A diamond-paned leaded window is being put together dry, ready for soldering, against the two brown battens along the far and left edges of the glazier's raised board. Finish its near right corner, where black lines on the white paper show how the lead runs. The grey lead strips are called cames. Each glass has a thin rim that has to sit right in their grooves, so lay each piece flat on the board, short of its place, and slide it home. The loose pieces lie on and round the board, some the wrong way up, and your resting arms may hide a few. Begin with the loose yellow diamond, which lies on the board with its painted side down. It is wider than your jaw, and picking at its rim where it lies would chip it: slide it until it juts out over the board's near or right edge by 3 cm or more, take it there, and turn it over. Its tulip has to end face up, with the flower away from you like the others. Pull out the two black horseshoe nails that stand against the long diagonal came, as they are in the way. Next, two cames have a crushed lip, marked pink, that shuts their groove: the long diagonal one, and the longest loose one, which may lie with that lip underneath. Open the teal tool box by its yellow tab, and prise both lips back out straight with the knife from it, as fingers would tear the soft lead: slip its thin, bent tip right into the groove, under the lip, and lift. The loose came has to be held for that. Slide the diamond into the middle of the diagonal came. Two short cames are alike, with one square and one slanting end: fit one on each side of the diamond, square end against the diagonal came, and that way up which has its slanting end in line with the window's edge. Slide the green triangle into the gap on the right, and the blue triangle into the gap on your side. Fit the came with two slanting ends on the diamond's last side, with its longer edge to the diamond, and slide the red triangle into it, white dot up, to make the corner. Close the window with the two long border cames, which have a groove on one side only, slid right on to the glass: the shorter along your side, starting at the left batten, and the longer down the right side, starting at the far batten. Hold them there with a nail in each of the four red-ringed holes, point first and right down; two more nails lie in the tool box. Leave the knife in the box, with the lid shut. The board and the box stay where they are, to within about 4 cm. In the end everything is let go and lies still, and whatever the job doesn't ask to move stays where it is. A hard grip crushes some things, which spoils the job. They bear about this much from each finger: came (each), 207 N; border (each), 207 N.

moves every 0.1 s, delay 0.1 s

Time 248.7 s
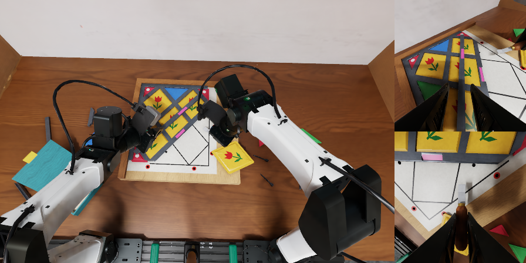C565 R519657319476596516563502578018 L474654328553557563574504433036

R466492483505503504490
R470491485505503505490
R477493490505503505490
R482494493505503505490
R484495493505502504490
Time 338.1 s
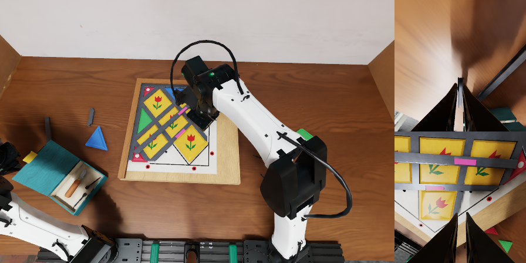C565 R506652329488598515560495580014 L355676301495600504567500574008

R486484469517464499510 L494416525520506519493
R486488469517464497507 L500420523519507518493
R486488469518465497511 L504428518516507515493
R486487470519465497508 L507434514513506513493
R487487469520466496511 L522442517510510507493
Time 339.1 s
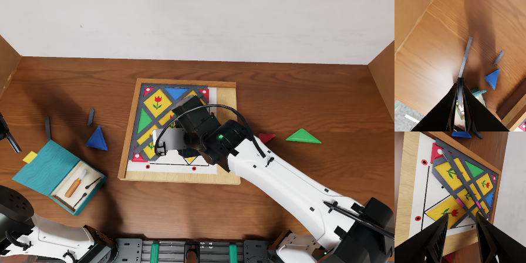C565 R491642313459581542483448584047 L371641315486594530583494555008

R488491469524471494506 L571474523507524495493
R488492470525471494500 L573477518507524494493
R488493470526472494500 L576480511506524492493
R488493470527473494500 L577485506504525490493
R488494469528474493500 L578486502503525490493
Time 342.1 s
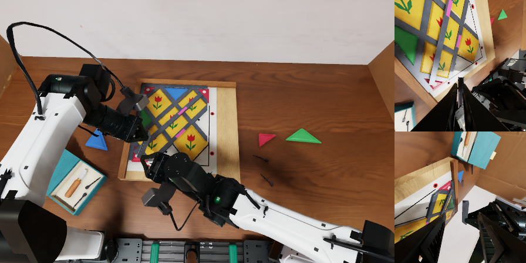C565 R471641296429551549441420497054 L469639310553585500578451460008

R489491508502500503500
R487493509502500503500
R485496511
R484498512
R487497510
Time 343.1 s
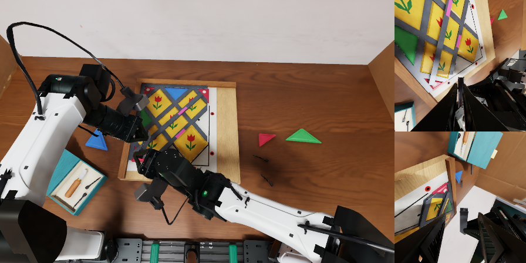C565 R466643299428550549442419496054 L469639310553585500578451460008

R490495509
R491493508
R492492508
R492493508
R492493508
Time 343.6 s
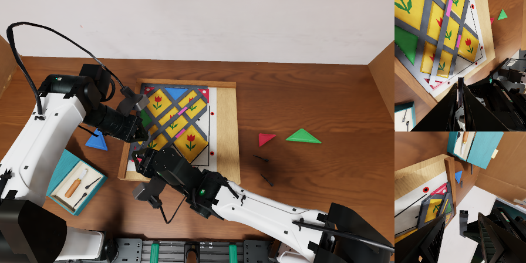C565 R464643299428549549442419496054 L469639310553585500578451460008

R495495506
R498497504
R499499503
R500500502
hold
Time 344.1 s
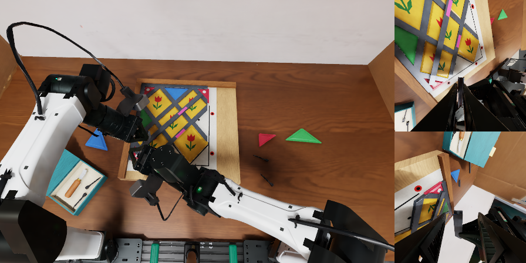C565 R463642301428548550443418495054 L469639310553585500578451460008

hold
R500500500500500500494
R499500500500500500494
R499499500500500500488
R500500500500500500488
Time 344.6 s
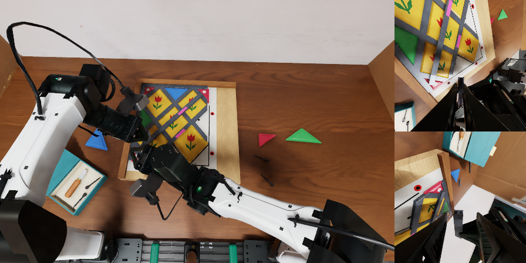C565 R463642301428548550443418495047 L469639310553585500578451460008

R500500499500500500488
R500501499500500500488
R500501499500500500488
R500501499500500500488
R500500499500500500488
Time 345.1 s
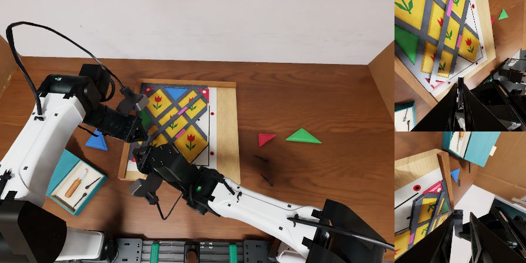C565 R463642302428548550443418496024 L468639310552585500578452460008

R500499499500500500488
R500497499500499501490 L502500500
R499496499500499501492 L502500500
R499496499500499501495 L502500500
R499496499500499501495 L502500500
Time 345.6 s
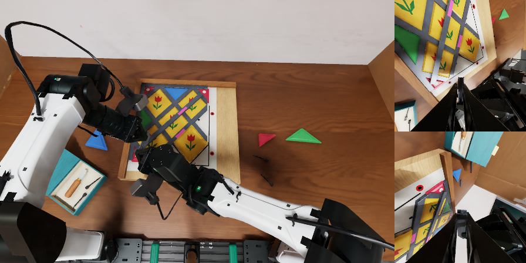C565 R463643302429549550442419496014 L468639310552585501578453459008

R499496499500499501504 L502500500
R499496499 L502500500
R499496499 L502500501
R499496499
R499496499
R499496499
R499496499
R499496499
R499496499
R499496499
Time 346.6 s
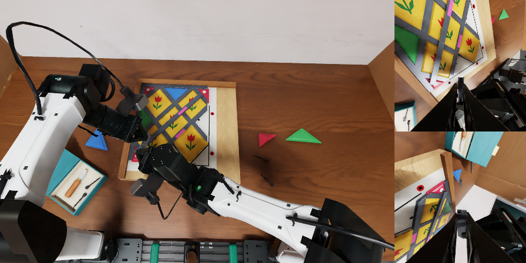C565 R463643302429549550442419497014 L468639310553585500578452460008

R499496499
R499496499
R498496499
R499496499 L500499501500500500520
R499496499 L500499501500500500520
R499497499 L494491501500500500518
R502508501 L486483501501500503505
R504514502499503496500 L481477502503500504506
R504514503499503496500 L477477504504500504500
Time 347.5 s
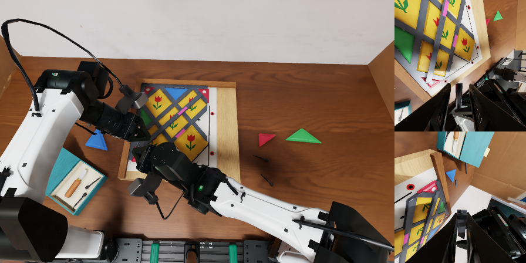C565 R462638301425545549446416494014 L469635310556583498576448462031

R504514503499503496500 L482487504504501504500
R504514502499502497500 L487496504504501504500
R503513502499502497500 L491502501502502504500
R503512501499501497500 L491502501502501505500
R502510500 L491502501502501505500
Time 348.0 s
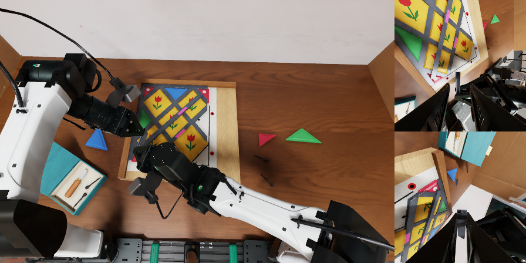C565 R462640302426546550444417494014 L466630310556583499576448461034

R502507499 L491502501502500505500
R502506499 L492502501501500505500
R501504499 L493501500501500504500
R500502499 L495501500
L497501499
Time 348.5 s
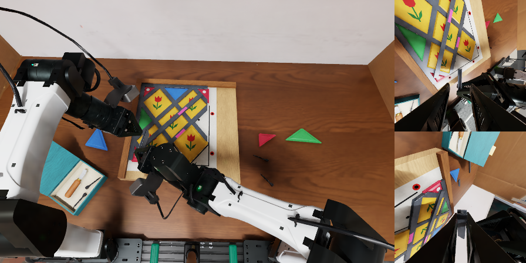C565 R463641302427547550443418495014 L464630311554584500577451460034

hold
hold
hold
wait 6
L481504498502491506500
L460509497505482512500
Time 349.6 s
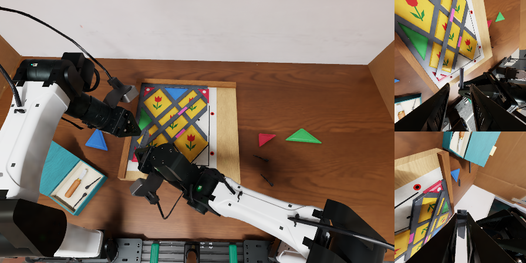C565 R463642302428548550443418495014 L463631311552585501578452460034

L444513494506473518500
L438516493505469520500
R500484500501500503500 L437519492503467520500
R500468500503500506500 L435520491502465520500
R503467501497504507500 L435522490502464519500
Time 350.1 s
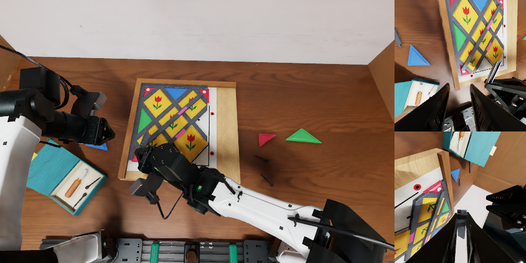C565 R463642302428548550443418495014 L442634310529592527595474485034

R504464502490508508500 L435522489503463519500
R504468505482513509500 L437527488504462517500
R504471507477517511500 L439531487504463516500
R505476509474521511500 L458524488501473511500
R506479511473523510500 L477515490498483506500
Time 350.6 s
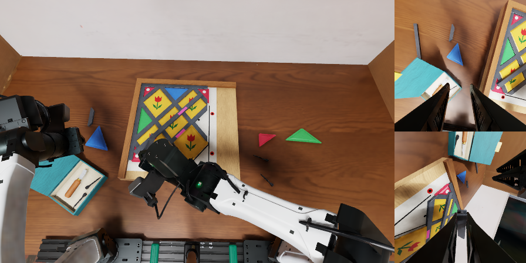C565 R466642300435561545440422519014 L418643308493590543596495526034

R505483513473526510500 L489507495498491503500
R505490513472527508500 L493505497499494502500
R506495512472528507500 L494505498499496501500
R505495513474529507500 L495505498499497501500
R504493512475530507500 L497504498
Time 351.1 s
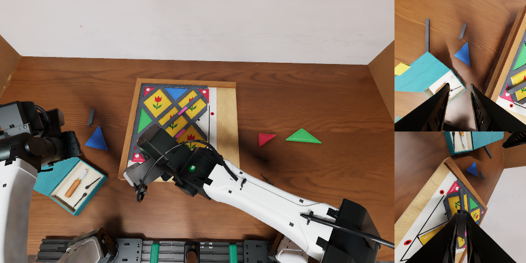C565 R471644301449577538452438562014 L415645307487590541594498535034

R504494511476531506500 L498503499
R504495511477532505500
R503496511477533504500
R503496511478534504500
R503497511480534503500
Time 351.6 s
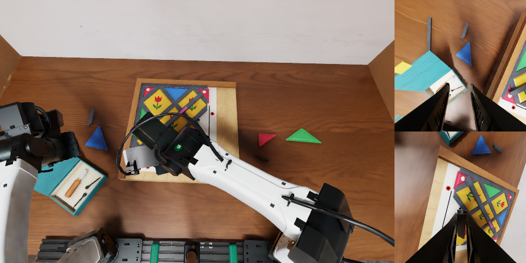C565 R476648302468591526483468593014 L414646306485590541593499536034

R503497510481535502500
R503498510482536501500
R503498510483536500500
R504499510484537499500
R503500510486537498500
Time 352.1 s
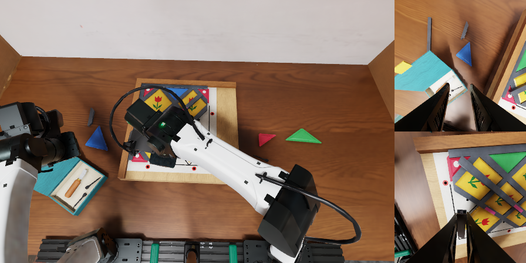C565 R480651302484598513517490598014 L414646306485590541593499536034

R504501509487538497500
R504505509488538496500
R504509509489538495500
R505514510490538494500
R505518509490538492500
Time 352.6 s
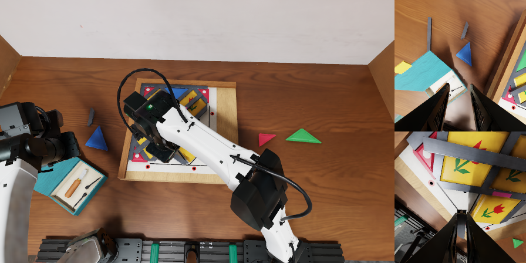C565 R483656304500600499557501582014 L414646306485590541593499536034

R502511508494528496500
R499503507498518500500
R497494505501510502500
R497491505501507503500
R497491505501505503500
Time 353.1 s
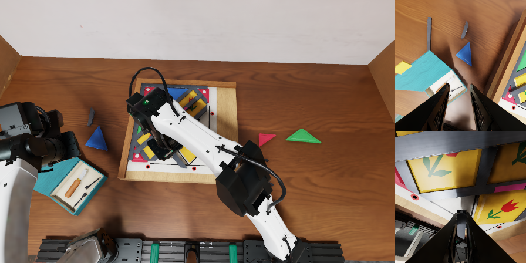C565 R484662305507599491576501565014 L414646306485590540593499536034

R498492504501504503500
R499494503500503502500
R500496502
R500497502
hold
